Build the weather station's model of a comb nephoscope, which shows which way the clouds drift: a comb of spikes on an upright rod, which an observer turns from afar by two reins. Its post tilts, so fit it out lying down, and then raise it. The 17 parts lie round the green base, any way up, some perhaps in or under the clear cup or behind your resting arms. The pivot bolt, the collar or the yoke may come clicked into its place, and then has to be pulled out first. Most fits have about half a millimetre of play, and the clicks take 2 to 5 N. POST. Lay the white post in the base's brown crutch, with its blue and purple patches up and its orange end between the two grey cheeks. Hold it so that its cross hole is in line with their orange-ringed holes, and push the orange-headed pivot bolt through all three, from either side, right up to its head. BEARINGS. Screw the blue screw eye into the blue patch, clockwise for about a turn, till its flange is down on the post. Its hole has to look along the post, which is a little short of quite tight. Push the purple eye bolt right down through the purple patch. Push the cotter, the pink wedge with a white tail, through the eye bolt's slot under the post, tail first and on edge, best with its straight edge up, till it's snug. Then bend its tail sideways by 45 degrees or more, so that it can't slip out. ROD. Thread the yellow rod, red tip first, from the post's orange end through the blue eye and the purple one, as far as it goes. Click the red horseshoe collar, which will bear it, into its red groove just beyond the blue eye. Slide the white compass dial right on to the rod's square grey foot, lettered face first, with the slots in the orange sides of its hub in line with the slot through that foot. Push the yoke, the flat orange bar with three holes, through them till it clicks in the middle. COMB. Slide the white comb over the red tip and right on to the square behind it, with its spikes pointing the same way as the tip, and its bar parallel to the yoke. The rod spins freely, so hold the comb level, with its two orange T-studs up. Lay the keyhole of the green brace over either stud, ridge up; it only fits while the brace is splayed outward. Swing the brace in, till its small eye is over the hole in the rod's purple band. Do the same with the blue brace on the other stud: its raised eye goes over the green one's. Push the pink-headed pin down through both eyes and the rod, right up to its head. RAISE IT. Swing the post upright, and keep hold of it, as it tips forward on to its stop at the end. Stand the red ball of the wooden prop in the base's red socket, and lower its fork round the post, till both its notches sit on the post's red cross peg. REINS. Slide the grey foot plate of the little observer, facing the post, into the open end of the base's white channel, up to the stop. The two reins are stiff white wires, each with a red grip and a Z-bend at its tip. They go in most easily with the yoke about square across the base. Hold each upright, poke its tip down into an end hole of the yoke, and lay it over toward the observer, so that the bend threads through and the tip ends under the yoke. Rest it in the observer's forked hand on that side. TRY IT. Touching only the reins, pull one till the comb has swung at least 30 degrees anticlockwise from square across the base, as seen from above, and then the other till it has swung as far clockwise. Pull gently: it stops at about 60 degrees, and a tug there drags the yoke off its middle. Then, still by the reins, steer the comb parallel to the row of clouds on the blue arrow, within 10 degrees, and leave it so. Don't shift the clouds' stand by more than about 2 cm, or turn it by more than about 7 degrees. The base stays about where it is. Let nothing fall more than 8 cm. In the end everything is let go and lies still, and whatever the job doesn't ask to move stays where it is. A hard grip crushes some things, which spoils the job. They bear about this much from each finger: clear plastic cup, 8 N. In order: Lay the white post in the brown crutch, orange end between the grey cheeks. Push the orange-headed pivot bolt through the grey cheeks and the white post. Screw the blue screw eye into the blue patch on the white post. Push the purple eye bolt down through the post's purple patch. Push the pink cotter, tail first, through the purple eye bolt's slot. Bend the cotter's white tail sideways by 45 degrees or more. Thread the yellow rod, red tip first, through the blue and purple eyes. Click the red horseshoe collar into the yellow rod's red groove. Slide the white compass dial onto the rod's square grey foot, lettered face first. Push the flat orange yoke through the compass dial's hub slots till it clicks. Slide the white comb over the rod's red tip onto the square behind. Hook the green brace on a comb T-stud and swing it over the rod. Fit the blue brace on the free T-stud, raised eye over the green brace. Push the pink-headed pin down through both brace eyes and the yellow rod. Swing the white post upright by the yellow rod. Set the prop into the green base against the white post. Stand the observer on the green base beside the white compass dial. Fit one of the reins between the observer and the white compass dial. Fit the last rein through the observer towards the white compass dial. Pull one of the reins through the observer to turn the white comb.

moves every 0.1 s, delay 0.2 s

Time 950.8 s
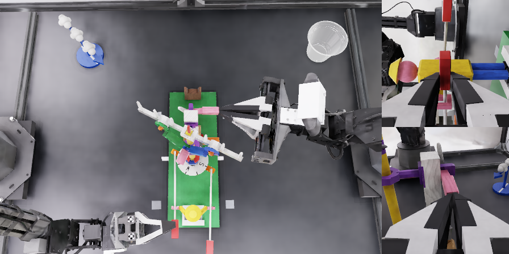C573 R510648299401501517517498599000 L488678254600498507502600499009

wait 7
R503500501
R505501501
R506501500
R509501501
R512501501
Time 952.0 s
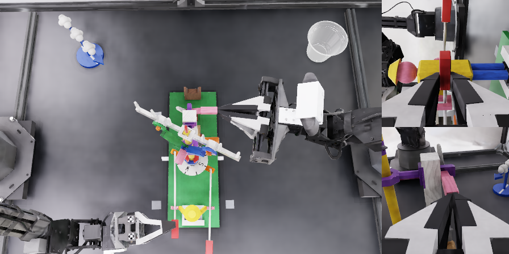C573 R509648299401500517517499599000 L488678254600498507502600499009

R513500501
R517502501
R520503501
R516503501
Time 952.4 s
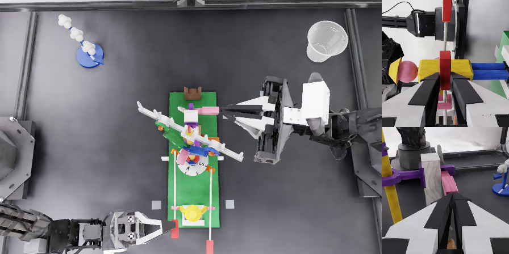C573 R512647299401500517517498599000 L488678254600498507502600499009

R515503501
R515503501
R515503502
R514504502
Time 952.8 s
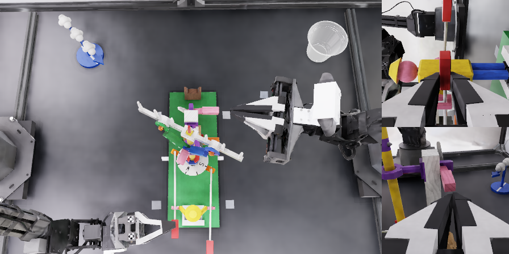C573 R516647299401500517517498599000 L488678254600498507502600499009

R514505502
R514505502
R513505503
R511505502
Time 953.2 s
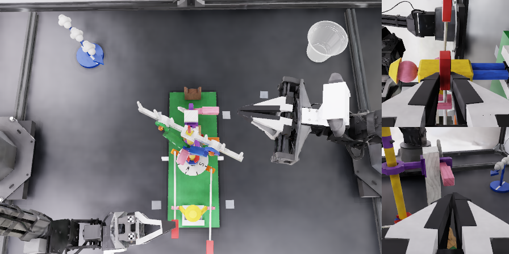C573 R519647299401499516516498599000 L488678254600498507502600499009

R508505502
R506504502
R505505502
R505505502
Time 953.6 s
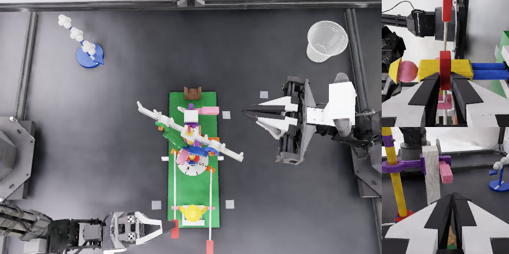C573 R520646299401499516516498599000 L488678254600498507502600499009

R505505502
R504504502
R503503501
R501502501
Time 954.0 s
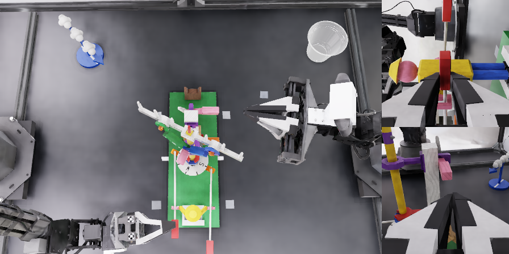C573 R521647299401500517517498599000 L488678254600498507502600499009

hold
hold
L501500495500498499492
L501500491500496498492
L502499486500495498492
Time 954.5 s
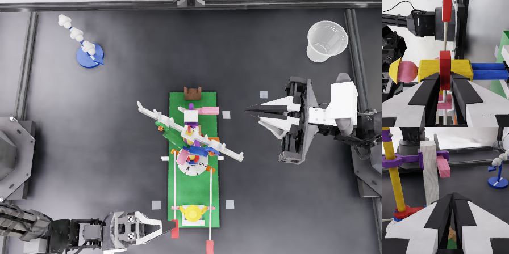C573 R522648299401500517517498599000 L488678254600498507502600499009

L502500484500496499492
L502499483
L503499484
L502499488
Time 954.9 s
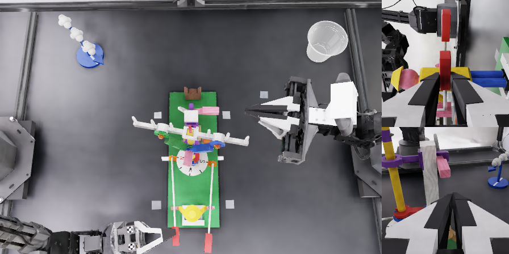C573 R522648299401500517517498599000 L488678250599497512503600500009

L501499489499502500492
L500499489499503500492
L499499488499504499492
L500499489499504499492
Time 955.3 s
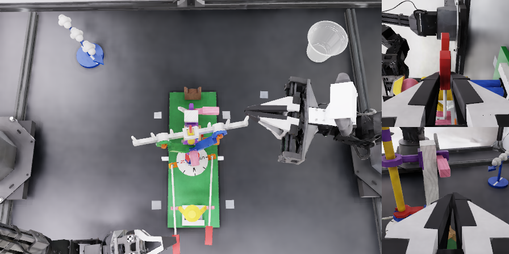C573 R522648299401500517517498599000 L488678247599497512503600500009

L498499489499506500492
L497498490499507500492
L497498493499506500492
L498498496498504500492
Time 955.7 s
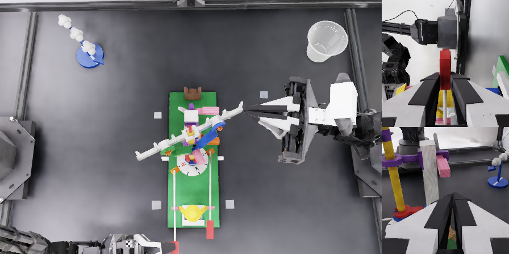C573 R522648299401500517517498599000 L488678244600497506503600500009

L499498498
L500498500
L500498500
L501498500
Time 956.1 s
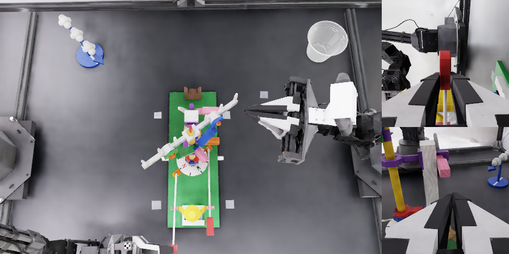C573 R522648299401500517517498599000 L487678242600497502503600500009

L500499500
hold
hold
hold
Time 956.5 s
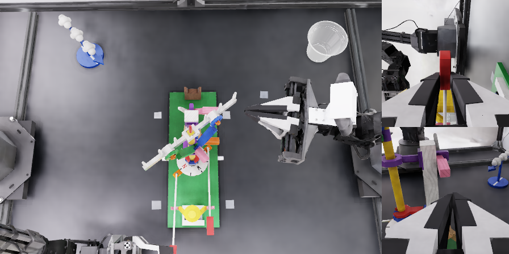C573 R522648299401500517517498599000 L487678242600497502503600499009

hold
L500499500500499500514
hold
L500499500500500499496
L500499500500500499490
